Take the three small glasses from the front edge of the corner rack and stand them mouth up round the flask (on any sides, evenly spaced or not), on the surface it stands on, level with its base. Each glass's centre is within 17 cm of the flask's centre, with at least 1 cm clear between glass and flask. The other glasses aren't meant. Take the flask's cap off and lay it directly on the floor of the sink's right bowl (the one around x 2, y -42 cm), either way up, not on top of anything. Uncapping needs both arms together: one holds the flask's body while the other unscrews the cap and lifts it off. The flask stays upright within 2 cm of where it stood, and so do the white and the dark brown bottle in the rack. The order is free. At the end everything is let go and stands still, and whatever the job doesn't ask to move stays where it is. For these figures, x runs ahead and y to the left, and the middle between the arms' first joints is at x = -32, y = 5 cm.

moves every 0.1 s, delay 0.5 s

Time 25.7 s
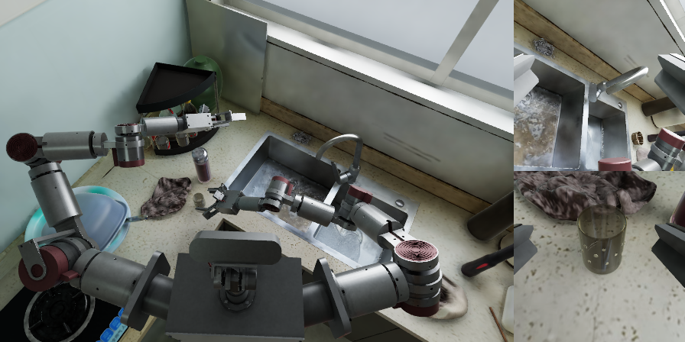C558 R449785397425556534542501591081e579738356 L489697425578542546559427465082e357665370

R513504516521492490500e505493507
R519502526531488485500e507489510
R524498533539485481500e509486512
R528492540545483477500e511483515
R531484546550482473500e513479516
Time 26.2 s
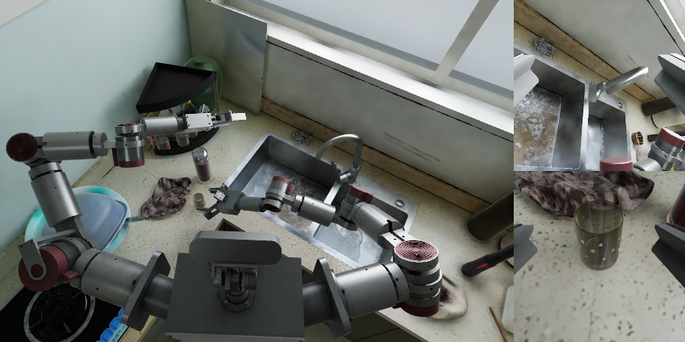C558 R450786397426557536540495592081e580737358 L489697425578542546559427465082e357665370

R531473549554481471500e514476516
R529463547557480470500e516474516
R527455544558481468500e517472516
R524448537557482468500e517471514
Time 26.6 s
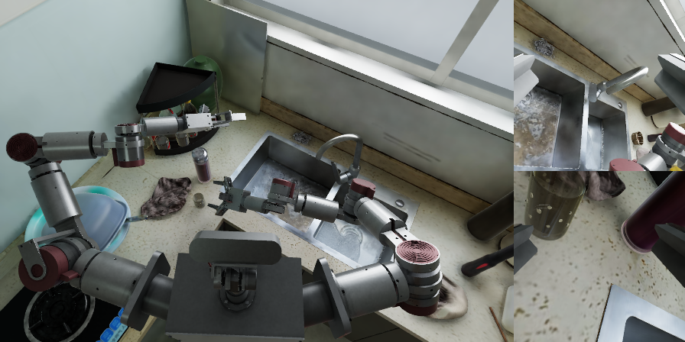C558 R460786409433555551510439578081e584732362 L489697425578542546559427465082e357665370

R520444527555484469500e517471513
R517445518554485471500e516471511
R512448508550487473500e515472509
R510454501545489476500e514474507
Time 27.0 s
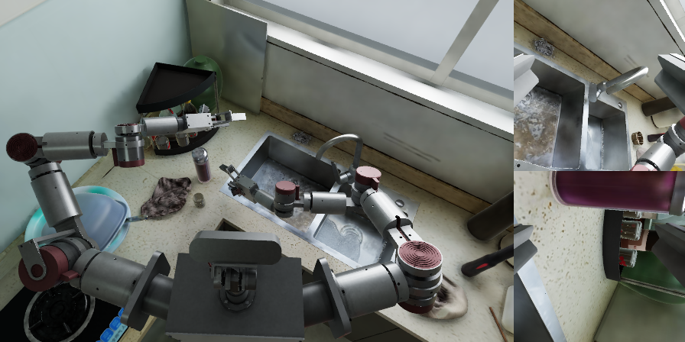C558 R471775426438539568462409517081e589724367 L489697425578542546559427465082e357665370

R507461496538491480500e513477505
R506470494531493484500e511481504
R504479494522494489500e508486502
R503488496513497494500e505491501
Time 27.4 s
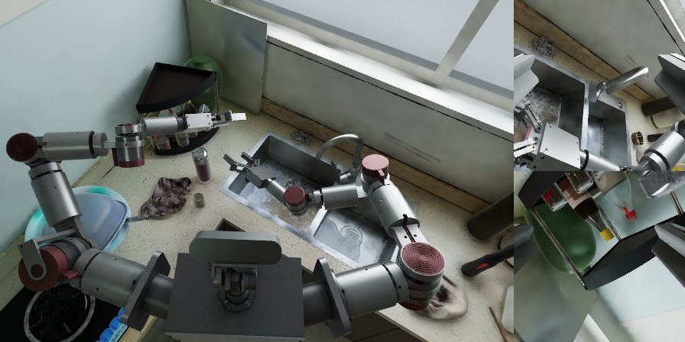C558 R480751435432510572430464439082e596711372 L489697425578542546559427465082e357665370

R502495499505499498500e502497500
hold
hold
hold
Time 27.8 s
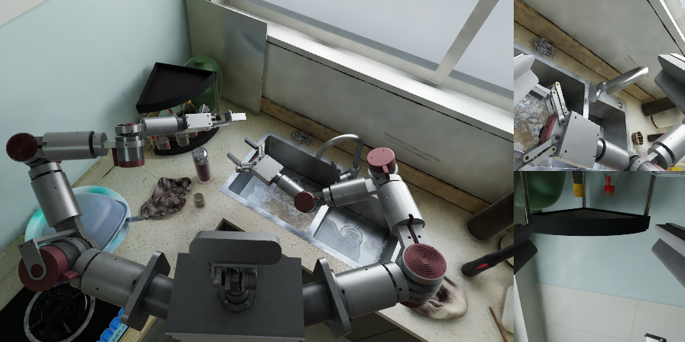C558 R482739433425497566435513425082e600704374 L489697425578542546559427465082e357665370

hold
L494515510499497503500e503502502
L475553535498490511500e509507508
L448598560497482522500e517515514
